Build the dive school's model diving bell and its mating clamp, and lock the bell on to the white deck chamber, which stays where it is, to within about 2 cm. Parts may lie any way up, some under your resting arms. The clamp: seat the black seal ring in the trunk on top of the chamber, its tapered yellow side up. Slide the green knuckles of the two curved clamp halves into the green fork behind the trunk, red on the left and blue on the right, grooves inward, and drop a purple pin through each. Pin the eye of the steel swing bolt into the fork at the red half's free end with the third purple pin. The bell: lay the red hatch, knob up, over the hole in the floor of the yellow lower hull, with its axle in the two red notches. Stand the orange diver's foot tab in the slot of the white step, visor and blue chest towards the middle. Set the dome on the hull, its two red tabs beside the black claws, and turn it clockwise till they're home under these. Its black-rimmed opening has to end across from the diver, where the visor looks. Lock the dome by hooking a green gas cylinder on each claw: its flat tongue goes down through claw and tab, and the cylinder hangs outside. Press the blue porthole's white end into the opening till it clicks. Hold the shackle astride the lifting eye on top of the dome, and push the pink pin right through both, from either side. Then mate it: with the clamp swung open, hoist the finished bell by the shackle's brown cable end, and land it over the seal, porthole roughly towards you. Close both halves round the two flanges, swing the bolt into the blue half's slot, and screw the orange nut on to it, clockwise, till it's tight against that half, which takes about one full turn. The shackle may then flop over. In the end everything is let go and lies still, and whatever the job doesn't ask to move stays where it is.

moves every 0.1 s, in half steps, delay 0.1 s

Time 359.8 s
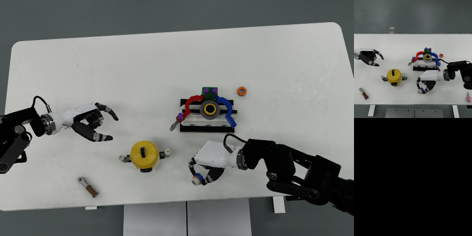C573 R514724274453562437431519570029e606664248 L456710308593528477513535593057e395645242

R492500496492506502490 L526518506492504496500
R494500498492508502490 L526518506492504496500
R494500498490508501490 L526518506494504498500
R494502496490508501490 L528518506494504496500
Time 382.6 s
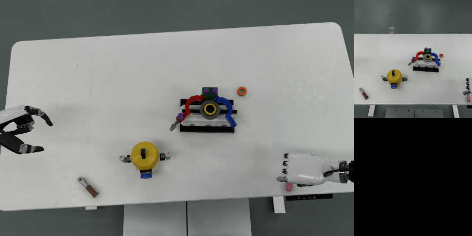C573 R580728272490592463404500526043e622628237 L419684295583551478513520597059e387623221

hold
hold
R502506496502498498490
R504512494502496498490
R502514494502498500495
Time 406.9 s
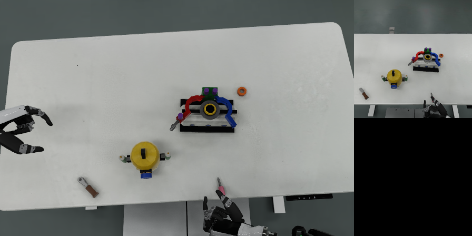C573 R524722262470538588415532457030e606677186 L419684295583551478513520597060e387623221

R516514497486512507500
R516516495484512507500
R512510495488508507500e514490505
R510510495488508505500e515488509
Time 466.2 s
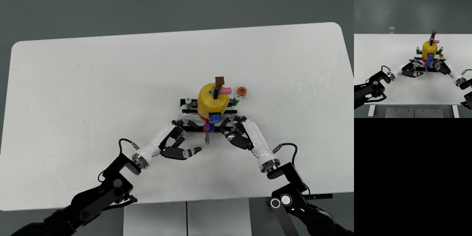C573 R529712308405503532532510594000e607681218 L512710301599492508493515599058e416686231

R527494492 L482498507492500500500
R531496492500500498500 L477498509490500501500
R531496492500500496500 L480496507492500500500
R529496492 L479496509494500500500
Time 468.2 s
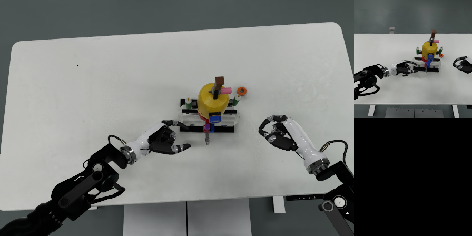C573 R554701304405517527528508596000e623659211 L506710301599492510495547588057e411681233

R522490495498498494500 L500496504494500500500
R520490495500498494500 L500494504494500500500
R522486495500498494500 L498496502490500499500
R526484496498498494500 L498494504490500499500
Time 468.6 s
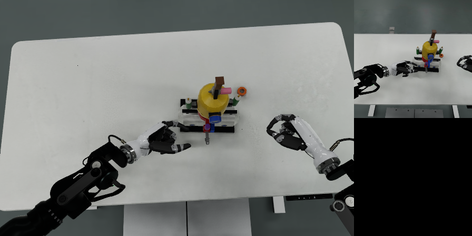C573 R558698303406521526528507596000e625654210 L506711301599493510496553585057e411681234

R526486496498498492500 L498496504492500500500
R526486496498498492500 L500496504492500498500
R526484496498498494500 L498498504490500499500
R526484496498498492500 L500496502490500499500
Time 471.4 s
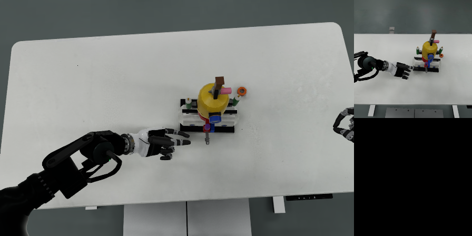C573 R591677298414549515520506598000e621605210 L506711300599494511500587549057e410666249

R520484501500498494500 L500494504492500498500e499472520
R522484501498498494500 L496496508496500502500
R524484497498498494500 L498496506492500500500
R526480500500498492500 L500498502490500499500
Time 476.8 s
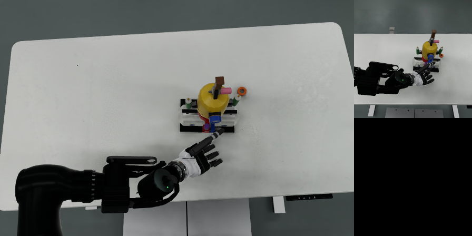C573 R601672300422562511517504598046e622607207 L527706302564494577495599511057e430663263

R481522513 L491506489
R481524513500498500500 L490506491
R481522511500498498500 L490506491
R481518513 L487506491
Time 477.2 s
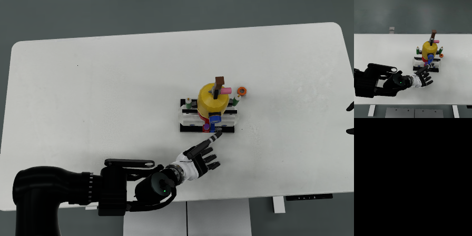C573 R599676303424564510517504598046e625613208 L526707301564494577495599511057e429663262

R481516515500500498500 L481506491502502502500
R479518517 L476506493e480488499
R477518517500498500500 L474504492502502502500
R477516517500498498500 L476502495
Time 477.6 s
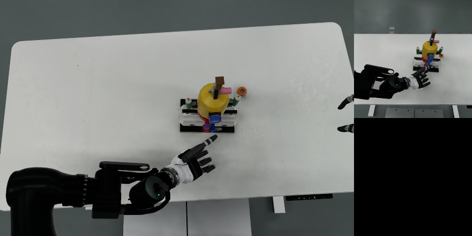C573 R596680305425566510517505598046e627622209 L522708299564494576495599512057e426662262

R477514519 L476502495502502502500
R475514519502498498500 L476502493
R479514515 L478504493502502502500
R479512515502498500500 L476500495502502504500
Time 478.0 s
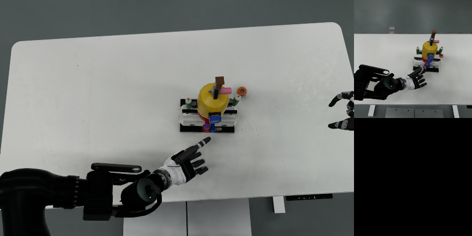C573 R593684309427568510517504598046e628630213 L518708298566494575494599514057e422660261

R481516517500498498500 L472498496502504506500
R479518519 L470494500504504506500
R479514519502498498500 L470494502506504506500e471490488
R479516517 L470494500506506506500e471490488
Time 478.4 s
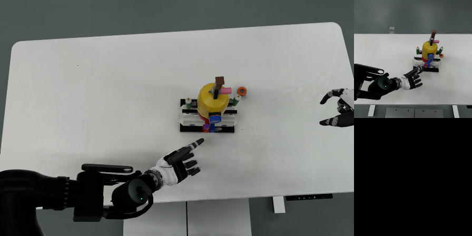C573 R589688312429570509516504599046e628637217 L513707297568494573490598517057e417657259

R479516517500498498500 L468496498504504506500
R479516517500498498500 L468496500504504506500
R481512517 L474494500504504504500
R483514517502500498500 L472494502506504504500
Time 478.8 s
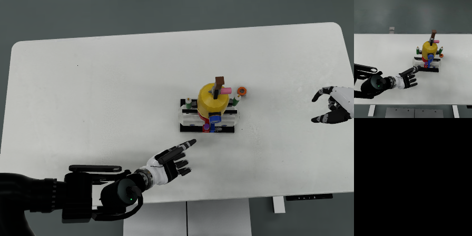C573 R586691315430571508515504599046e627642220 L508707296571495570488597519057e413655258

R483516517500500496500 L472492500506504506500
R479516517 L468492502504504506500
R479514517500498498500 L470492500504504506500
R481516517 L468492502506504506500
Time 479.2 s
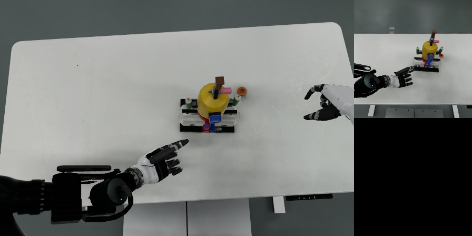C573 R583696318432573508515504599046e625646225 L502705296573496568484596523057e408650255

R481516519502498498500 L470492500506506506500
R481518519502498496500 L468492502506504506500
R483514517 L472492502504504504500
R481512517500500498500 L474492500504504504500
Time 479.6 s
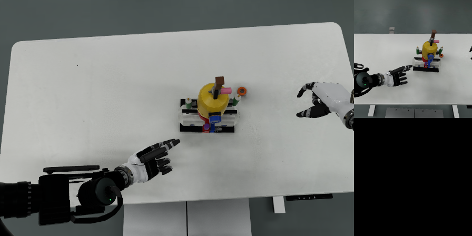C573 R580699321434575507514503599046e623650229 L496704296576496565482595527057e404646253

R483516517 L472492502506504504500
R479516517500498498500 L470492500506504506500
R481516517 L468492502504504506500
R481516517500500498500 L470492502504504506500
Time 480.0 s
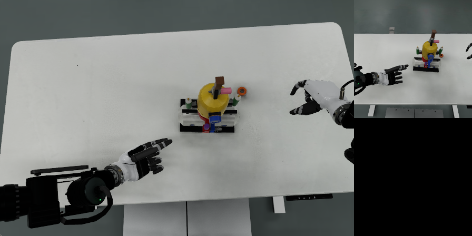C573 R577703324436576507514503599046e621653232 L491703296578497562480593530057e401642250

R481518517500500496500 L470492502506504506500
R479516517 L470492500506504504500
R481512517502498498500 L472492500504504504500
R485514517 L472492500504504506500
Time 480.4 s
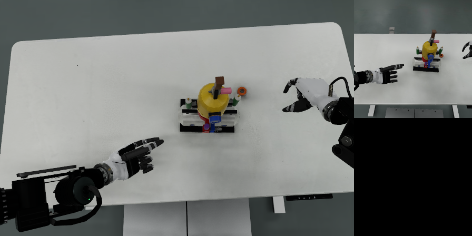C573 R574707327438578507514502599046e618656236 L486701296580498559477591533057e397638247

R483516517500500498500 L472492500506504506500
R481518517 L470492502506504504500
R479516517500500498500 L470492500506504504500
R479516517500498496500 L468492502506504506500
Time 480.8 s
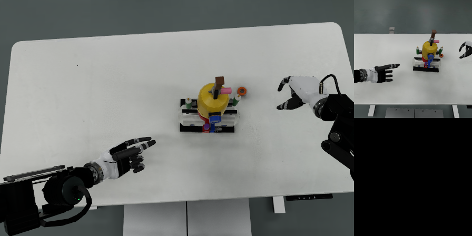C573 R571711330440580506514502599046e615659240 L480700296583499556475589538057e394634243

R479516519 L470492502504504506500
R481516519502500498500 L470490502504504506500
R483514515 L472492502506504504500
R481516515500498498500 L470492502506502504500
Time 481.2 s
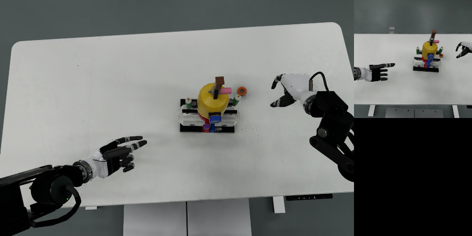C573 R568715333442581506513502599046e611661244 L475698296585500553474587542057e392631238

R483518517500498496500 L468494502504502506500
R479516517 L470492502504504506500
R479516517500500498500 L470492502506504506500
R479516517 L468492502506504506500
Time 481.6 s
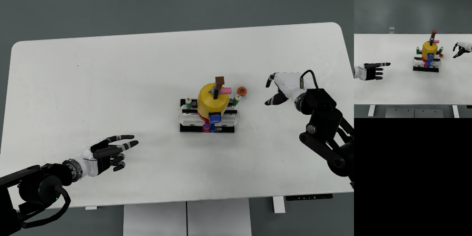C573 R565718336444583506513502599046e608662247 L470697296586502551472585544057e390629235

R479516519500500498500 L468492502506504504500
R479518517500498496500 L468492502506504504500
R479514515 L472494500504502506500
R481512515 L472492502504502506500
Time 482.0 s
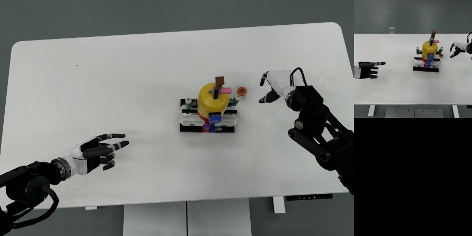C573 R562722339447584505512502599046e603664250 L464696296588503548470582548057e389627230

R485514513502500498500 L470492502504504506500
R483516513 L466492502506504506500
R483516513500500498500 L468492502506504506500
R481516513 L468492500506504504500
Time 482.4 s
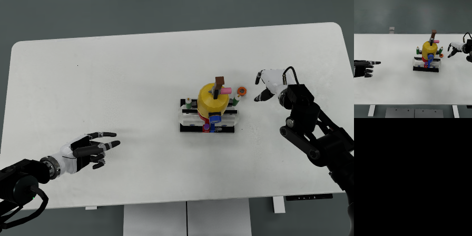C573 R560726342448585506512501599046e599665253 L459694296589506545469580552057e388625226

R481514513500498498500 L468492502506504504500
R481514513 L466494502504504506500
R485510511 L474494500504502506500
R490506505 L474492500504502504500
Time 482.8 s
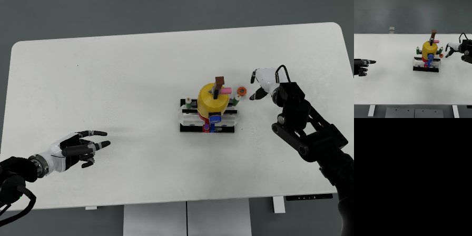C573 R557729344450586505512501599046e595666255 L452693296590508542468576556057e387624222

R496502502 L472492500504504504500
L466492502506504506500
L468492502506504506500
L468492502506504506500
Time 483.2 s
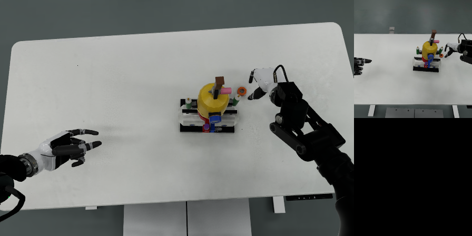C573 R556729344449586505511501599047e594666256 L447691295592510539467574559057e386623218

L470492502506504506500
L470492502506504506500
L474492500504504504500
L474492500504504504500
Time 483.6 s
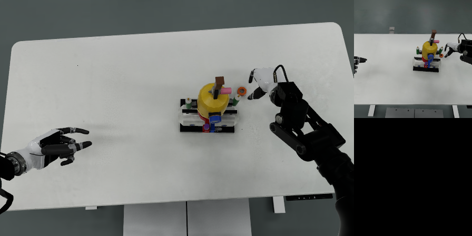C573 R556729344449586505511501599047e594666256 L442690295593512536467571562057e386622216

L472492502506504506500
L468490502506504506500
L468490500506504506500
L468490502506504506500
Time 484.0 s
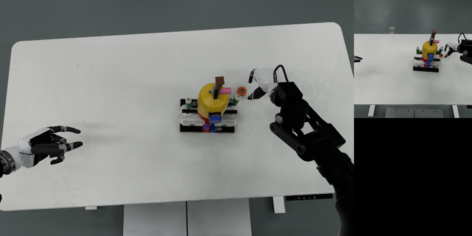C573 R556729344449586505511501599047e594666256 L436689295593515533466567566057e386622214

L470490502506504506500
L470492502506504506500
L476494501504502504500
L478494501504502504500
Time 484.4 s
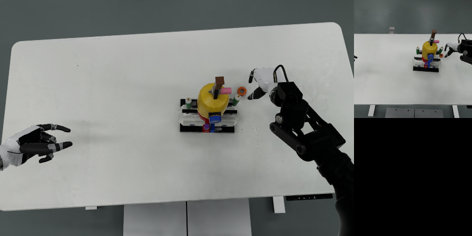C573 R556729344449586505511501599047e594666256 L431687295594517531466564569057e386622212

L478492501504504504500
L478492503
L480494501504502504500
L482496501504502504500
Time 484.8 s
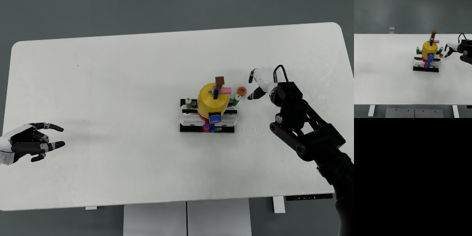C573 R556729344449586505511501599047e594666256 L427686295594518529466562571057e386622211

L484494501
L486494501502502502500
L488496501502502504500
L488496501504502504500
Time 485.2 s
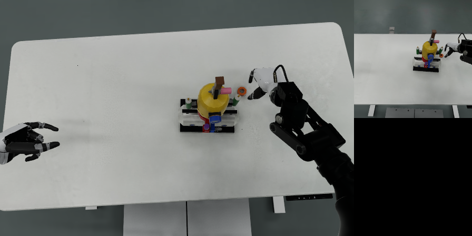C573 R556729344449586505511501599047e594666256 L424686295594520528466560572057e386622211

L490496501
L490496501
L490496499502502502500
L490496499
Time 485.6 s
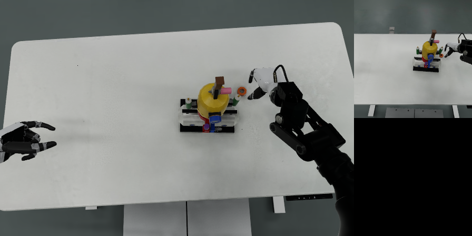C573 R556729344449586505511501599047e594666256 L423685295594521527466559573057e386621210

L492496502
L492498502
L492498502502502502500
L492498500
